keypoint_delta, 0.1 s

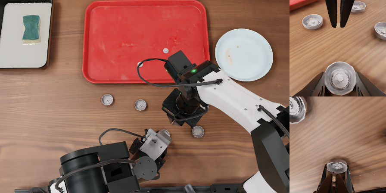R 81 856 194, -24 94 -22, 78 5 -63, 5. L 48 901 153, 55 47 69, 78 1 -63, 35. Camera 913, 0 95 30, 100 0 0

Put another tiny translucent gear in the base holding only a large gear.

R491508484499497488491496493 L500500500496500503504500496
